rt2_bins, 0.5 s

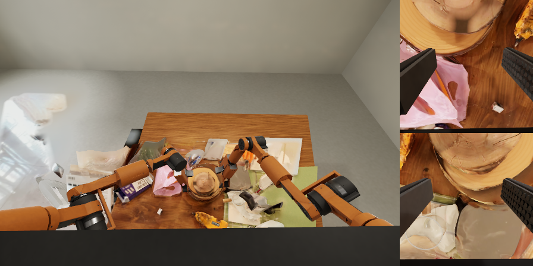R 480 -111 148, -1 20 -98, 99 11 1, 71. L 463 54 144, 3 -19 -98, -100 -8 -1, 70. Base. Camera 57 1 1076, 62 -1 -78, -1 -100 0

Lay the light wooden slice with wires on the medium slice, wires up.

0 114 115 168 128 128 129 0 112 141 168 127 128 130 1 128 128 128
